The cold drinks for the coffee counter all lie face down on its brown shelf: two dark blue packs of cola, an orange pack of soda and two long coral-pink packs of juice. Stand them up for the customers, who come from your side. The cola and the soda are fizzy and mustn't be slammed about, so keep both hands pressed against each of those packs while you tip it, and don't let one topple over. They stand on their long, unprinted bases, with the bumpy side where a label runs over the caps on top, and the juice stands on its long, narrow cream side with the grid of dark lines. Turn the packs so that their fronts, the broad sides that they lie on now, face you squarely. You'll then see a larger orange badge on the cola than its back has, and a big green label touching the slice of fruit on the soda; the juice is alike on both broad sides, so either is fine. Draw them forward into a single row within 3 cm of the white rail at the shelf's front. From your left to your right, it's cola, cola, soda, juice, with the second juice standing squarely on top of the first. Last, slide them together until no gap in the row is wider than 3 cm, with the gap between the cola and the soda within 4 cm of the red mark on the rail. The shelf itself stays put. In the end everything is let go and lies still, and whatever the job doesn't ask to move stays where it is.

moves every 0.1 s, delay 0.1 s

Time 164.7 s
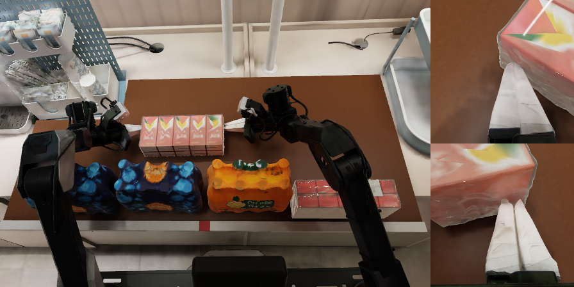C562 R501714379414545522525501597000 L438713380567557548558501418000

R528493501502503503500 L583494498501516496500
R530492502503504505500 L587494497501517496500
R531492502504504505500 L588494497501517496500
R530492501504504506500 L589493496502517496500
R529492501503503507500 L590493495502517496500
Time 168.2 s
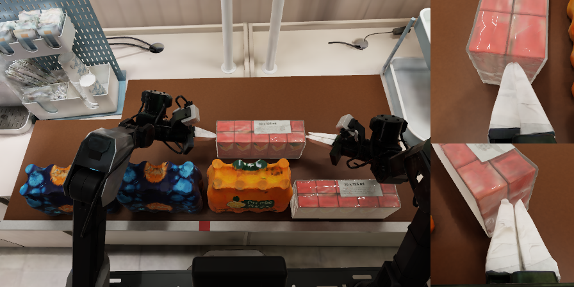C562 R558700361423535553557502582000 L491699363587547512513500401000

R513484498501503499500 L488484497
R510483498 L491483497
R506488499 L495489499
R503495501 L498494501
L500498500
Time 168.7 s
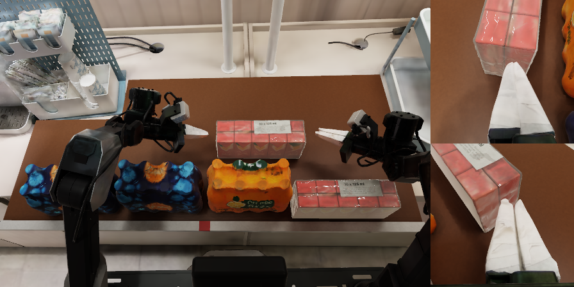C562 R563694361425536556560501580000 L487694362587548514516499401000

hold
hold
R498495500498499500540 L501486495496495502540
R495489500496498499540 L501475489491491504540
R484485501497493497540 L499460473493487506540
R474485502497489495540 L499457459494484508540
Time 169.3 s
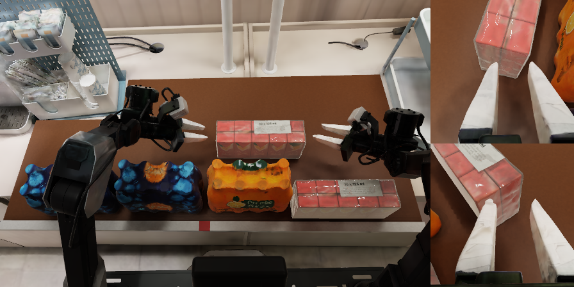C562 R562692360424539552558504581037 L485688359583552518526492404037

R465491503497486493540 L494464444500484506540
R461495504499485492538 L490475438506486504539
R459500504499484492522 L484490433510487502523
R460502504498484492508 L482496433513489500509
R461501505498484492500 L480501432512490497500
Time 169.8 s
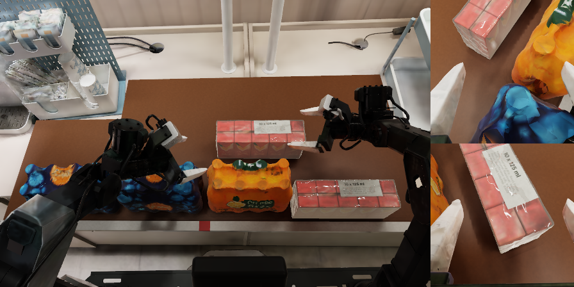C562 R545689361419550531536500593097 L480675334570556544553500415097

R462499505498483492500 L480501433512491494500
R461498505499483492500 L481499434509493491500
R461498506499484493500 L483495435506495488500
R469498505499487495500 L488493452503498489500
R478499505500491496500 L493494465502502491500
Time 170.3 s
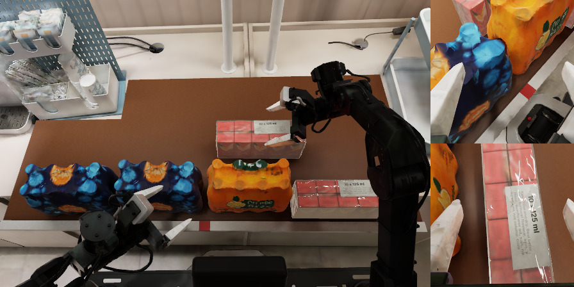C562 R526688362421561506508500600097 L471674304568538563567503426098

R489500504500496498500 L496498483501501496500
R496500503 L499501493
hold
hold
L500502500
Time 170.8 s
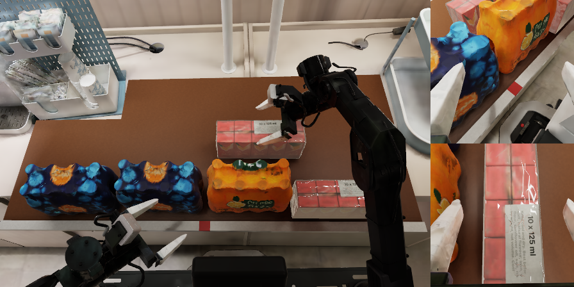C562 R522688363422563502502500600097 L470672297571532562566501425098

hold
hold
hold
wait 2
R500510500500500495500
R501519500500500490500
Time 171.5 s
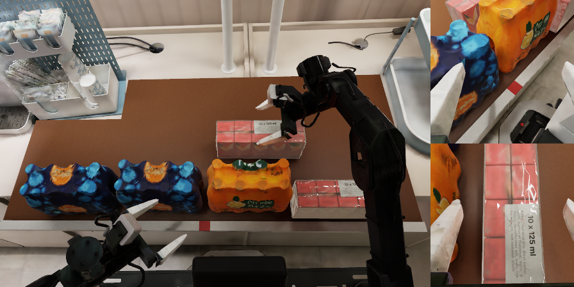C562 R522689363424564502503500600097 L470672297571533562566501425098

R500528499499500486500
R498533498499499483500
R497530498499499485500
R497525499499500488500
R498517499499500491500
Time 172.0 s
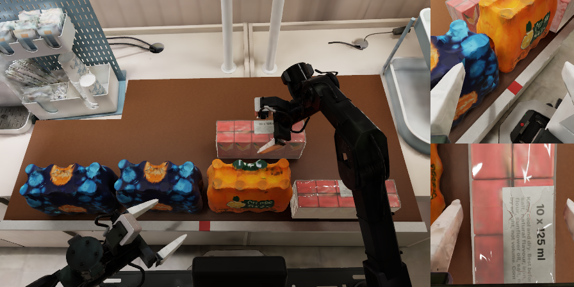C562 R523703363442582502503500600097 L470672297571533563566501425098

R498512499500500493500
R498506500500500497500
R498501499
hold
hold
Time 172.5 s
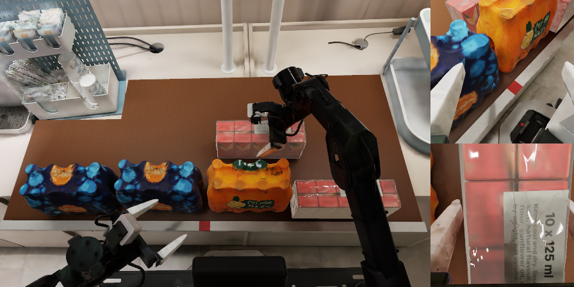C562 R523707363449586502503500600097 L470672297571533562566501425098

hold
R500499500500500500460
R500499500500500500460
R500500500500500500460
R500500500500500500460
R500500500500500500460
